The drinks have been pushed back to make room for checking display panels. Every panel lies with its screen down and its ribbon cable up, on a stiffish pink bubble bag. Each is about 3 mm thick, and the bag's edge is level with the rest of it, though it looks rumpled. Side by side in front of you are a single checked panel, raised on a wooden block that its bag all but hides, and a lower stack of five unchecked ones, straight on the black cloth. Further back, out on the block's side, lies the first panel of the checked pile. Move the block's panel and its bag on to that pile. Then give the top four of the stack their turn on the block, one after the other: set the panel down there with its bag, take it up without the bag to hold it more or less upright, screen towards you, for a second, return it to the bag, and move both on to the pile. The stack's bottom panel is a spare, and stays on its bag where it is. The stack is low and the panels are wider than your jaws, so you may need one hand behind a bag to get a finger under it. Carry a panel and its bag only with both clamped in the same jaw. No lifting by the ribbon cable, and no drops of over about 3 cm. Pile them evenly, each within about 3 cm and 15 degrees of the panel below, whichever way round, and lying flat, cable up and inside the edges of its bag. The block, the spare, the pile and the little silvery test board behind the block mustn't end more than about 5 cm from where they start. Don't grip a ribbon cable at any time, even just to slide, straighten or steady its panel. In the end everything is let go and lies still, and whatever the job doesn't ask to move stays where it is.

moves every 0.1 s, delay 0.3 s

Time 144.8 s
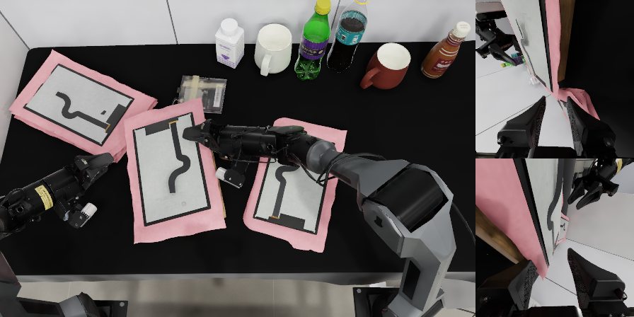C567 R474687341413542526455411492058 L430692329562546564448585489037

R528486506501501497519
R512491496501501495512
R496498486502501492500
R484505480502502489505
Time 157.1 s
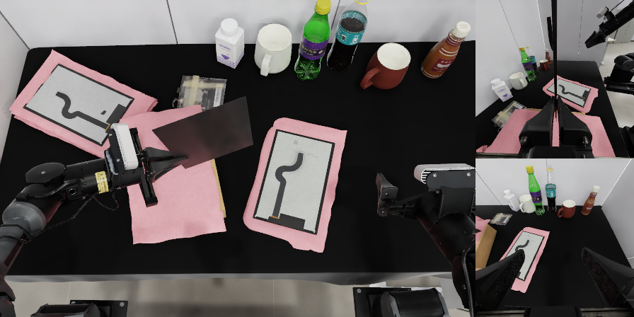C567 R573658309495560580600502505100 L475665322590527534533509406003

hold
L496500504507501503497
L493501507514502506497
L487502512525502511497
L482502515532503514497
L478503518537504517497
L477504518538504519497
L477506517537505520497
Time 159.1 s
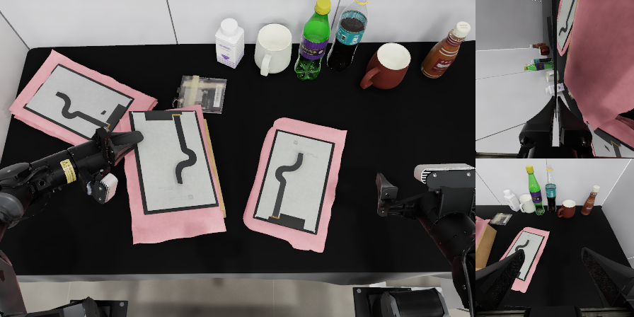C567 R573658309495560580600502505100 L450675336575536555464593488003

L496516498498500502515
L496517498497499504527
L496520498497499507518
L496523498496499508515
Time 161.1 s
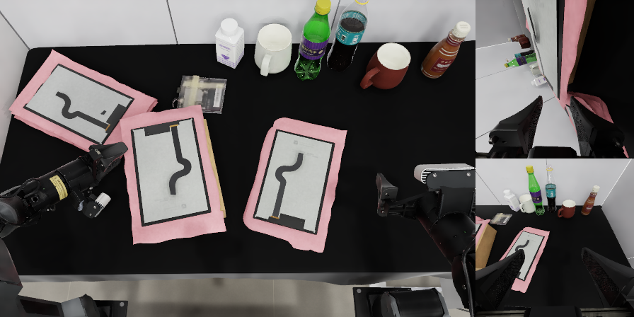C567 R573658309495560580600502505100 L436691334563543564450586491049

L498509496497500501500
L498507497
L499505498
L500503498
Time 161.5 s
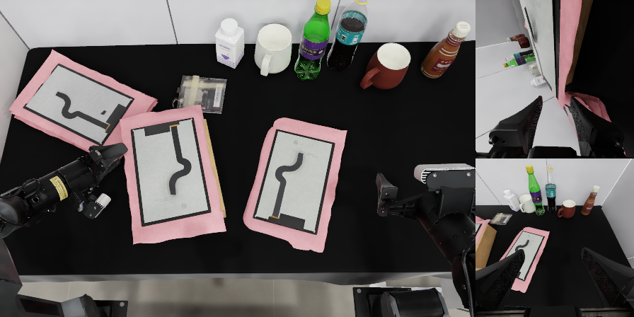C567 R573658309495560580600502505100 L436692334563544564450586489049

L500502498
hold
hold
hold
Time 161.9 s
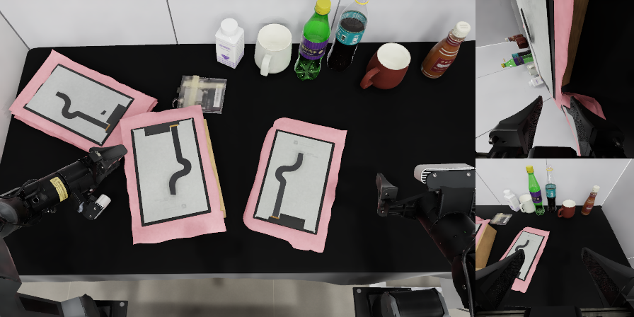C567 R573658309495560580600502505100 L436693334562545564449586489049

hold
L515502502500500500521
L530505505500501500521
L538504507500500500519
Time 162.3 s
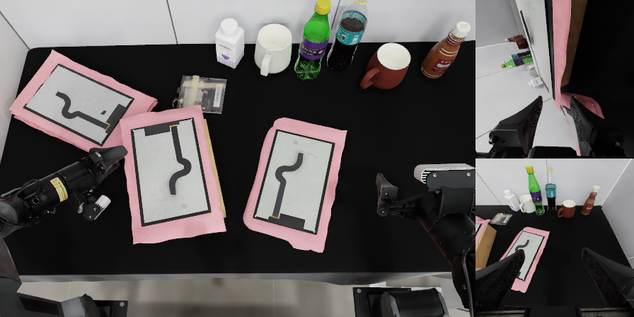C567 R573658309495560580600502505100 L436693333562546563449585488049

L538501509501499500509
L520499506501499500471
L503498503501499500468
L496488502501499498465
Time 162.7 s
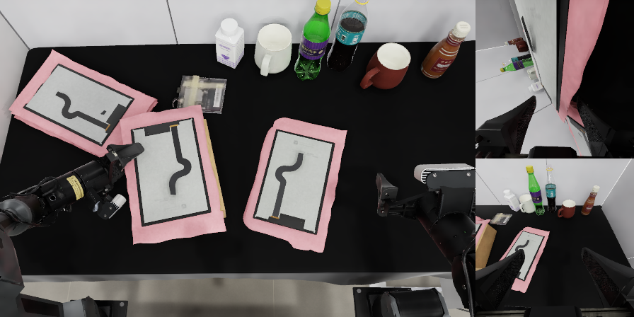C567 R573658309495560580600502505100 L446695335563547562449585488077

L497479501502500495482
L503470502503500492477
L508462504505501491485
L512462505505501491476
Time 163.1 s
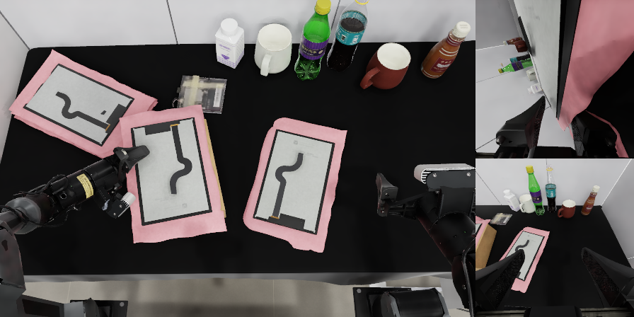C567 R573658309495560580600502505100 L446695335563547562450585486031

L511468505503500492481
L509477505502499495489
L507488503501499500495
L505485503501499501495
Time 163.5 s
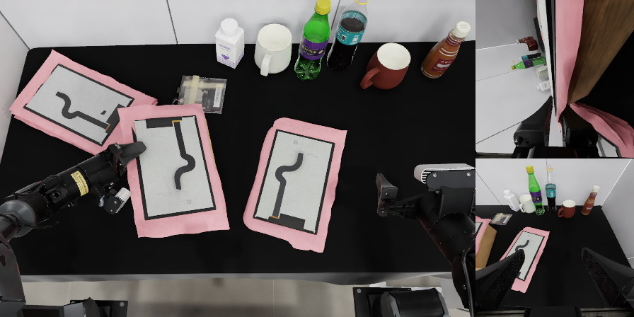C567 R573658309495560580600502505100 L450683336569536563461592490006

L503480503501499500495
L502471503
L501463503
L501468503
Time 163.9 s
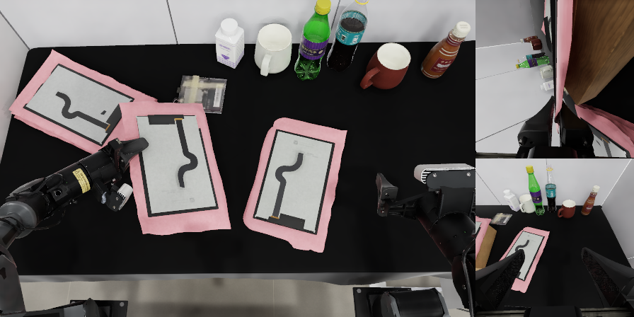C567 R573658309495560580600502505100 L451682336568538563460591489005

L503475503503500498496
L503483503503500498496
L503484503503500498496
L503484503504500498496
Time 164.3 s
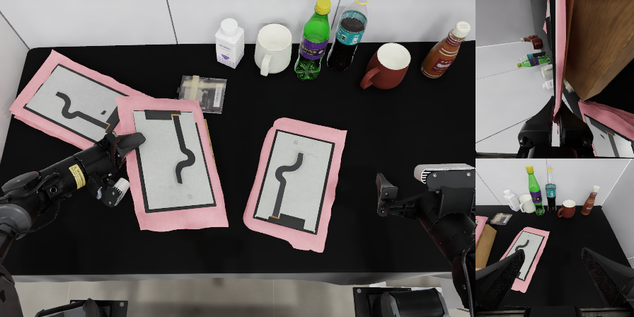C567 R573658309495560580600502505100 L450677336567540563458590487005

L504484503504501497496
L503486502503501498496
L503490501502500498496
L503493500
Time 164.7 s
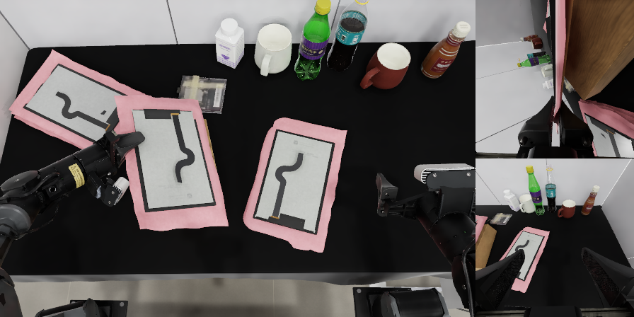C567 R573658309495560580600502505100 L450675336566539564458590488005

L502497500
hold
hold
hold
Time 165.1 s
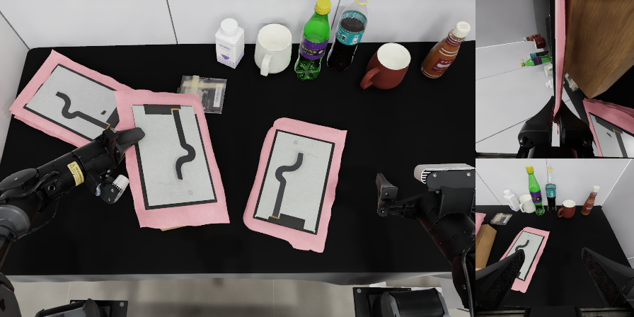C567 R573658309495560580600502505100 L451673337567537564459591490005

hold
L493489508500497499496
L487477516501494499496
L470472533503486499496
L454474546504478499496
L438485553503472499496
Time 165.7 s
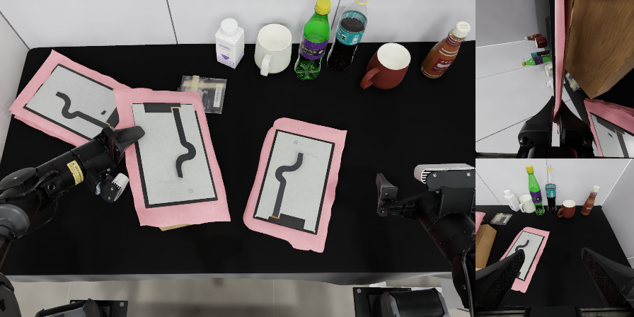C567 R573658309495560580600502505100 L450670339566536566461591490005

L429495556502468498496
L423508551500467499496
L420515546499468500496
L419525537497469500496
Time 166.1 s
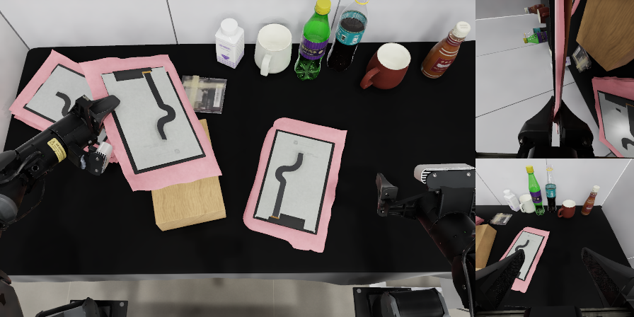C567 R573658309495560580600502505100 L435661353549530582466593486005

L419532531496470500496
L424542522494473501496
L430548515493475501496
L447548507494481502496
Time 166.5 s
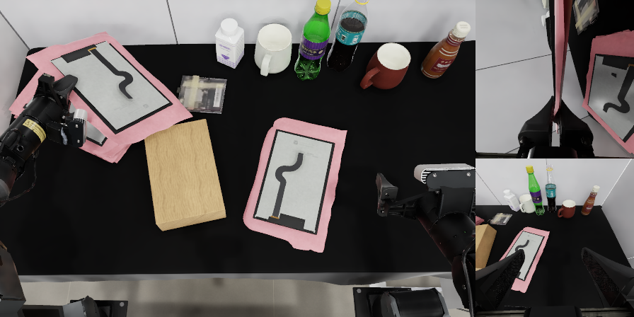C567 R573658309495560580600502505100 L410667366519531593476593474005

L461544501495486503496
L478534499497493503496
L489527498498497502496
L496521497499500502514
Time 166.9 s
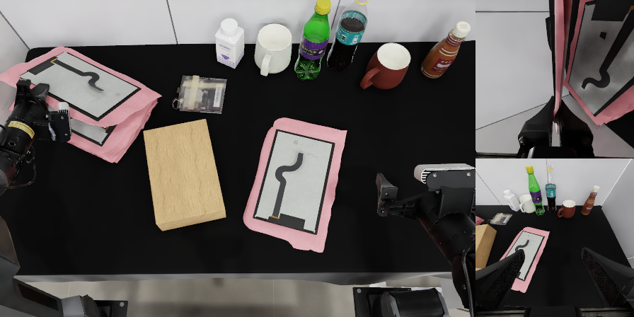C567 R573658309495560580600502505100 L391682369497537593483591463005

L498519496498501502514
L498522495496501503526
L497528494493501505517
L498531493491501506515
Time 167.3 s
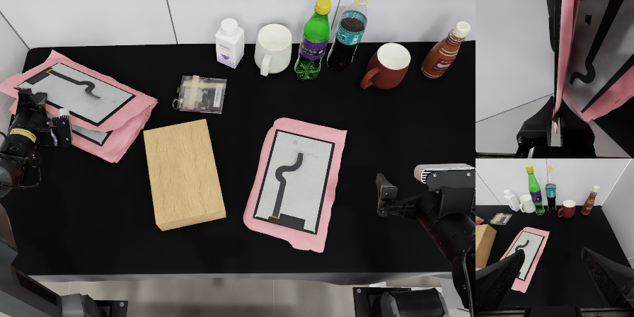C567 R573658309495560580600502505100 L389688369494537593484591462016

L499532493491501505507
L497527488492501504500
L494521483493501503500
L492516476494502503500
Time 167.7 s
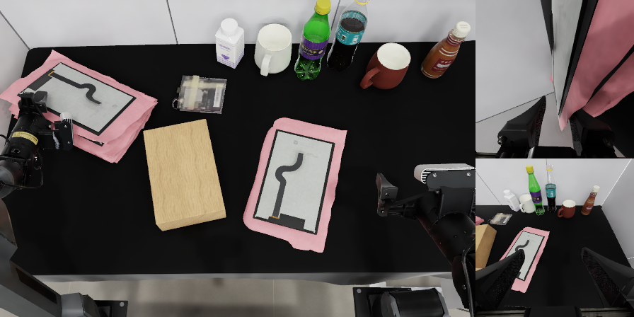C567 R573658309495560580600502505100 L387693368492540591482589459039

L489513470495502503500
L488509467497502502500
L487506467498503502500
L490496472498503502500
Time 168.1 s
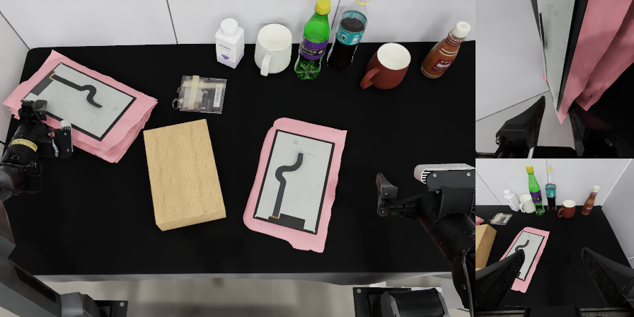C567 R573658309495560580600502505100 L385697363491544589482588455039

L493487476497503502500
L498493483496502502500
L500502487495502502500
L501512490494501502500
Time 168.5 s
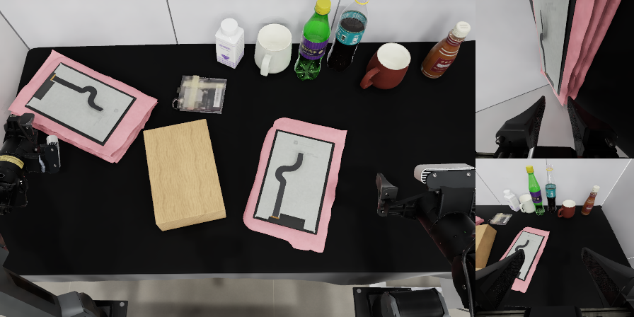C567 R573658309495560580600502505100 L381694355491542590481588457039

L500514491494501502500
L500514492494501502500
L500513492494501502500
L501511493495501501500
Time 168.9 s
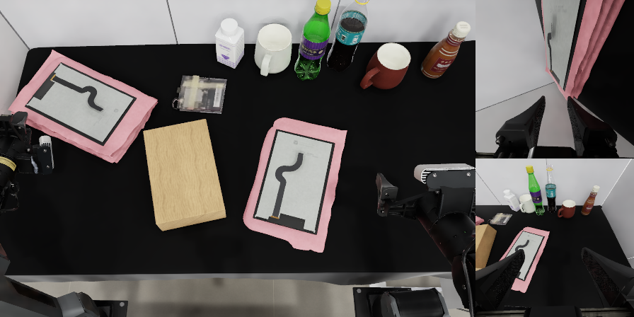C567 R573658309495560580600502505100 L381690354492541591481589459039

L500508496497500501500
L500504498
hold
hold
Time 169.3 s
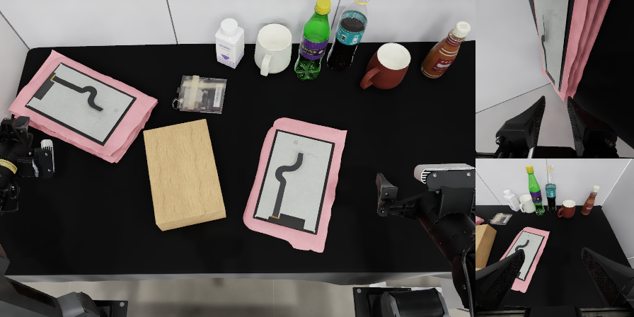C567 R573658309495560580600502505100 L381693352493545589480587455039

hold
hold
hold
hold
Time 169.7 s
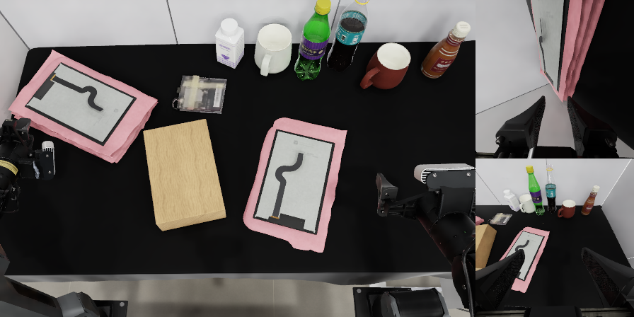C567 R573658309495560580600502505100 L381693352492545589479586454039

hold
L500484499501497497510
L499467497501493494510
L500445493504482486515
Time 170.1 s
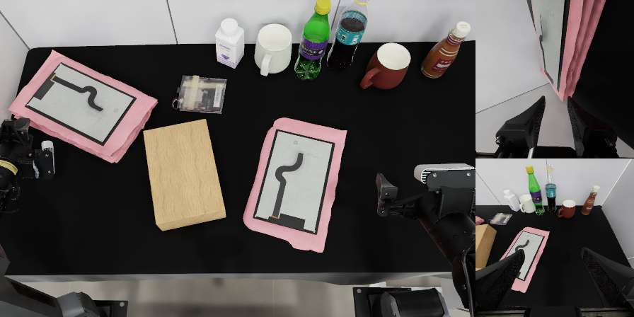C567 R573658309495560580600502505100 L380693352492545589479586454039

L502432491507474479511
L506433485510469473515
L509439480512468469510
L514450474512470465515
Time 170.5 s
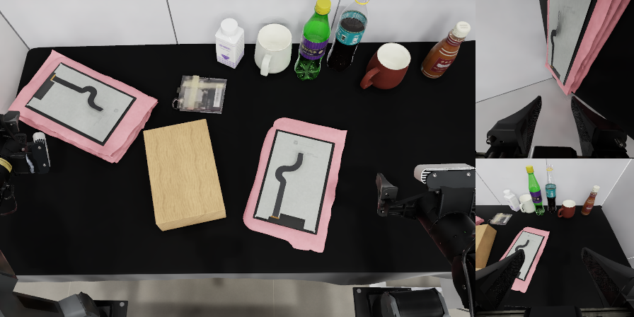C567 R573658309495560580600502505100 L380683350485544588492588454055

L518460469512472463511
L524470465511475460515
L528479461510477459510
L534489458507481456515
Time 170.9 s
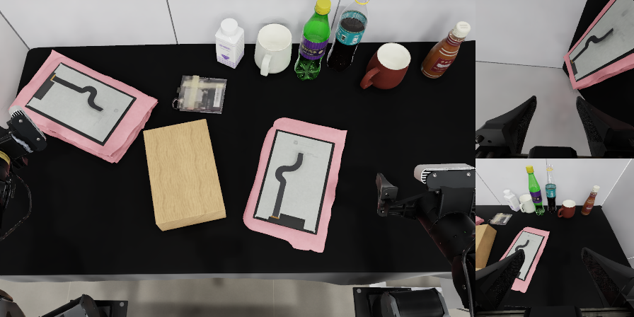C567 R573658309495560580600502505100 L385662342467541585540588473076

L538496456505483455511
L545503453502487454509
L549507451500489454500
L550511450497493457500
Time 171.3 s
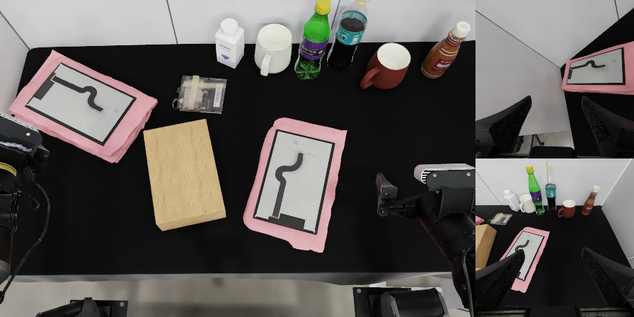C567 R573658309495560580600502505100 L396656329467547582578562496095

L549513450495496460500
L538512457495498470500
L529510464496499478500
L516505479498500488500
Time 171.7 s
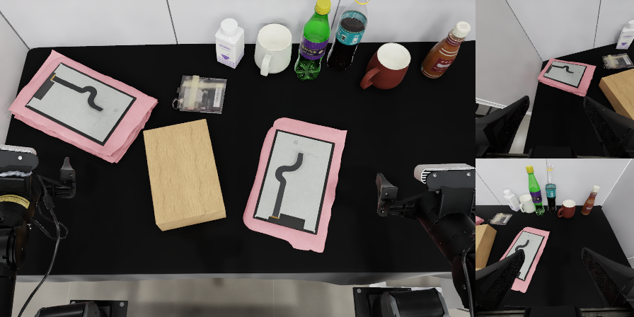C567 R573658309495560580600502505100 L413659314485559579598519505099

L506502490499500494500
L502499498
L500498500
L500498500
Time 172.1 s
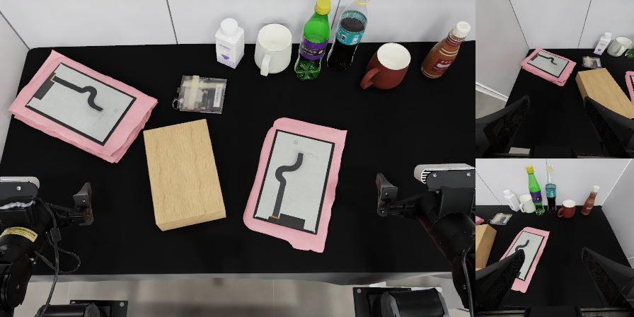C567 R573658309495560580600502505100 L420661305496563578600500505099

L499498500
L499498500
L498498500
L499499500
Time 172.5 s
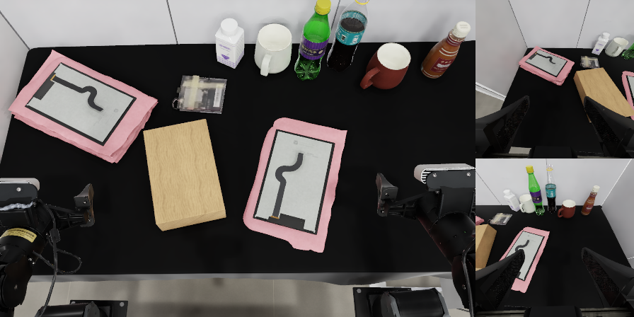C567 R573658309495560580600502505100 L421661305497563578600499504099

L499499500
hold
hold
hold
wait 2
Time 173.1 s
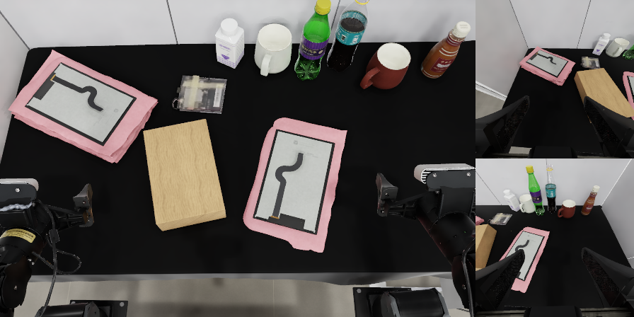C567 R573658309495560580600502505100 L420661305496562578600500505099

hold
hold
hold
hold
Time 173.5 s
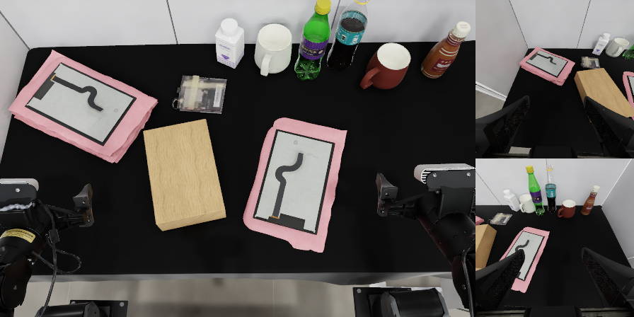C567 R573658309495560580600502505100 L420661305497562578600500505099

hold
hold
hold
hold
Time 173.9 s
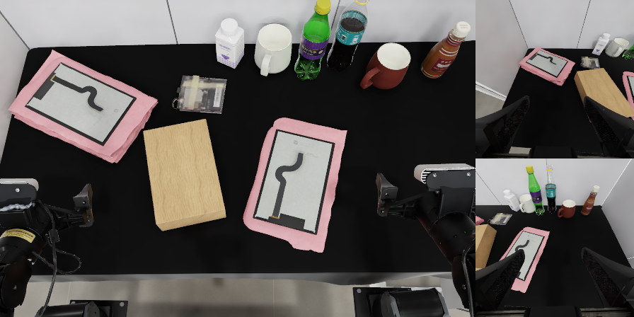C567 R573658309495560580600502505100 L420661305497562578600499505099

hold
hold
hold
hold
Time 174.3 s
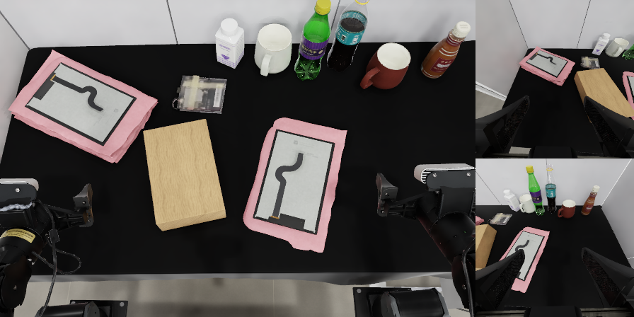C567 R573658309495560580600502505100 L420661305497562578600499505099

done
